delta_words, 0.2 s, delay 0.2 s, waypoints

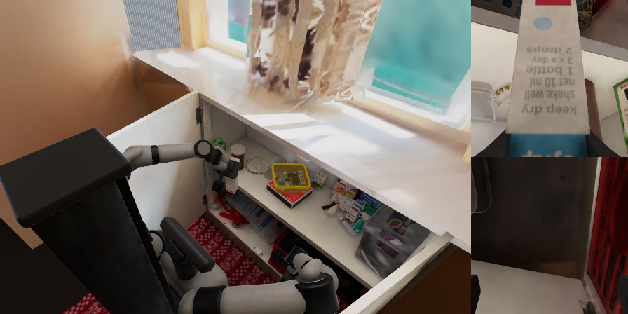R 240 1043 431, 3 100 3, 71 -4 70, 89. L -8 801 790, 22 85 47, -90 -1 43, 38. Camera 934, 1 67 74, 100 -1 0

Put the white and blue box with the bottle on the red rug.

L left 23 down 41 near 22 tipaway 1 ccw 1 tipright 1 close 7
